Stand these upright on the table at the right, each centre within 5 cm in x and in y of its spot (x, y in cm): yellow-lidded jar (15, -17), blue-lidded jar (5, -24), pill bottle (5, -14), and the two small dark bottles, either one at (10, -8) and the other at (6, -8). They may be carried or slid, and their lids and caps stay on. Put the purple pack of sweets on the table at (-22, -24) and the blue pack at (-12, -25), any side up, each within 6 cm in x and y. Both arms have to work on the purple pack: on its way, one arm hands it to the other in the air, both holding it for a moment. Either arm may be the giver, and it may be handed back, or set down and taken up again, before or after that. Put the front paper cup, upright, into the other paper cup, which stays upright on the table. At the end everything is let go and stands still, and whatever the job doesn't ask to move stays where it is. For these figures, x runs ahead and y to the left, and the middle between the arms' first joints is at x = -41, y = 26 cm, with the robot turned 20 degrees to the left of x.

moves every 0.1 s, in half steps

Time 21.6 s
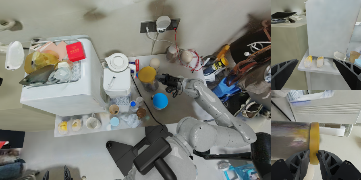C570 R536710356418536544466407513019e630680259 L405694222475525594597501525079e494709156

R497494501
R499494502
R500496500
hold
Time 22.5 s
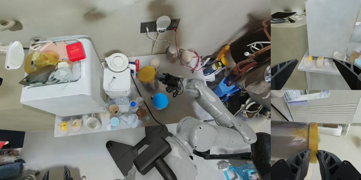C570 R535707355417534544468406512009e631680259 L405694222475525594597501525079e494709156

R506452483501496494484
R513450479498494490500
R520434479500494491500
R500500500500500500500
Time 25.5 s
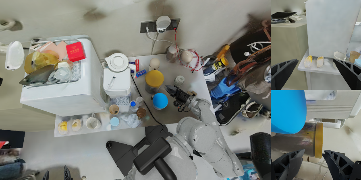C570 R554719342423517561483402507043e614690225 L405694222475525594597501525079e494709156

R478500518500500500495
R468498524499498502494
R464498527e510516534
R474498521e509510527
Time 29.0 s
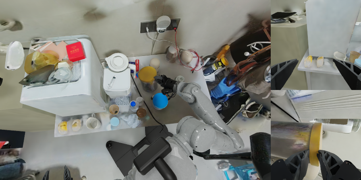C570 R535712354430546555461411524020e623692253 L405694222475525594597501525079e494709156

R496480500496500494490
R493476501495500493490
R492476503497500492490
R495480502498500495490
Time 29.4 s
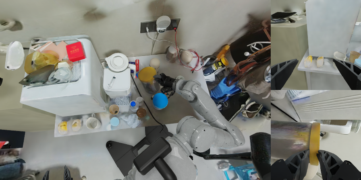C570 R534708354432551553457414528019e625691257 L405694222475525594597501525079e494709156

R497488501
R501496503
hold
hold
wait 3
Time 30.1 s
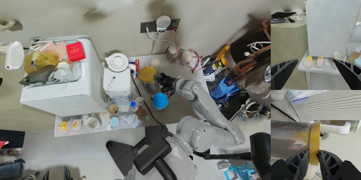C570 R533707354433552553456415528019e625691259 L405694222475525594597501525079e494709156

hold
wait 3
R503488499499498497490
R505478498
R508462497498494495490
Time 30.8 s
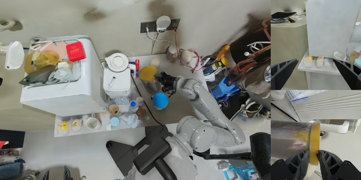C570 R535705354433553551455416529019e626690260 L405694222475525594597501525079e494709156

R512452495496490494490
R519438498496490494490
R528432503496492491490
R539432511497494492490
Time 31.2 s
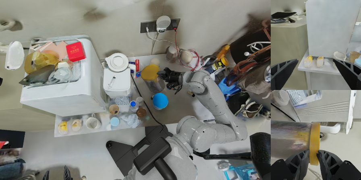C570 R539693352432559544449419529019e627686266 L405694222475525594597501525079e494709156

R549438518498496495490
R563452527498500495490
R571462533499504497490
R577470539499508497490
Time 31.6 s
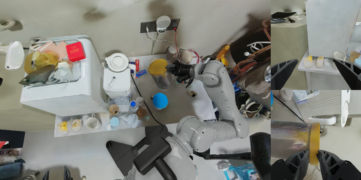C570 R551683357434561543446421530019e628683270 L405694222475525594597501525079e494709156

R579474539498508499490e498500513
R579476539e497500514
R578476541501506503490
R579480544501506503490
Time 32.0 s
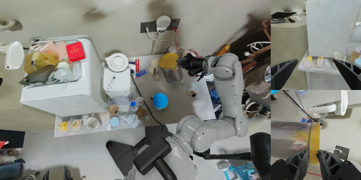C570 R567679365435561545447421531019e628683273 L405694222475525594597501525079e494709156

R577484543
R575486547503500504490
R575488547504500506490
R573494546501502507490
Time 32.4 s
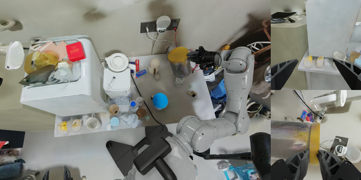C570 R582676375433558547450419530019e629680276 L405694222475525594597501525079e494709156

R570496544504502506490e507474517
R559506539504502506490e504482509
R551516532503504508490
R538530523503506508490
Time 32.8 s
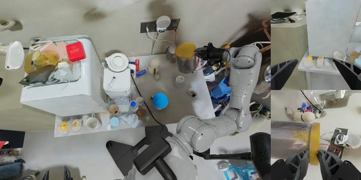C570 R594678382432554550454416528019e629679278 L405694222475525594597501525079e494709156

R527538518504510506490
R516552508505512507490
R504558502506514510490
R492564494506516510490
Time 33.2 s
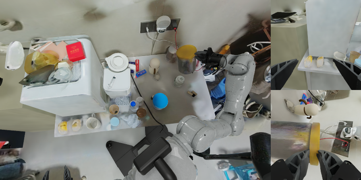C570 R598690384436549559460413529019e625688273 L405694222475525594597501525079e494709156

R487566491506516510490
R483568489506516510490
R482568491506516510490e455560451
R482560491509514513490e458548450
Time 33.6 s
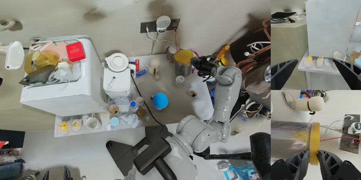C570 R597703383442542570469409528019e616702265 L405694222475525594597501525079e494709156

R487558487510512512490
R491548487512506513490
R490528488516500517490e470524471
R494522490518498518490e479514474
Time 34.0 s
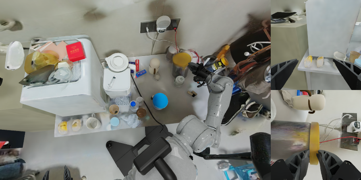C570 R596711381442528576479404519019e607709258 L405694222475525594597501525079e494709156

R496532485513498513490
R499528488510500512490
R500528491508500511490e507492477
R498524490505500507490e515486479
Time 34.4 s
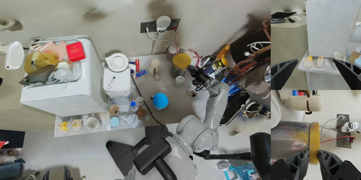C570 R596715379440515578487401509019e605711254 L405694222475525594597501525079e494709156

R497522492503498504490
R496518494499498502526
R496516498496500500526e507494495
R496514498496500498520e509494496
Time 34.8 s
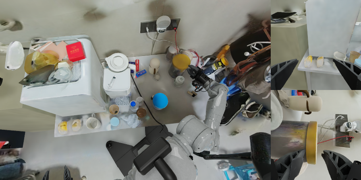C570 R597716378439513579489401507042e606710253 L405694222475525594597501525079e494709156

R496514496
R497514496
R497514496
R499510497
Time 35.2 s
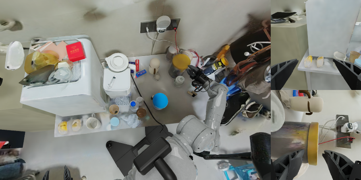C570 R596717378439514578488401508043e606710253 L405694222475525594597501525079e494709156

R498506499
hold
hold
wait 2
R511498487
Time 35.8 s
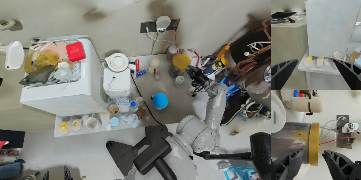C570 R596717378439514578488401509043e607709251 L405694222475525594597501525079e494709156

R521496475
R508494448500492500500e539460454
R490492426501484503500e558434437
R466508407499474502500
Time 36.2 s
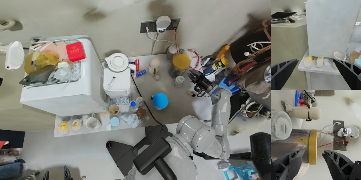C570 R596715366433511573489401506043e613701243 L405694222475525594597501525079e494709156

R449512401499468502500
R439514398498470504500e540424451
R440516396498476504500
R440518396500484504500
